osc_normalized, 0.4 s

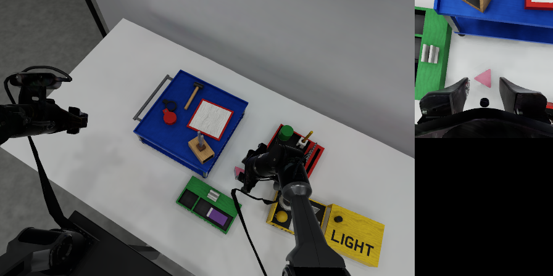R 414 23 68, -3 35 -94, 99 13 2, 47. L 250 410 299, 48 17 -86, -39 92 -3, 50. Camera 167 1 835, 34 20 -92, 52 -86 0

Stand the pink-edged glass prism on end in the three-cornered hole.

[0.001, 0.000, 0.004, 0.000, 0.000, 0.000, 0.06, 0.000, 0.000, 0.000, 0.000, 0.000, 0.000, -0.02]
